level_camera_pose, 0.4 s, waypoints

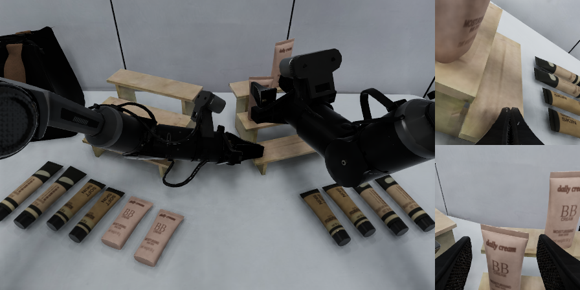R 94 270 446, -41 10 90, 91 0 42, 52. L 78 385 406, 94 28 19, 31 -47 -83, 0. Camera 439, 1 68 74, 100 -1 0
R523568362459510590591500542052 L519596351594528519531453417000

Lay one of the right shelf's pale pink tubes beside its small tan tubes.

R521576367461518590592499540053 L519599351593531520534452419001
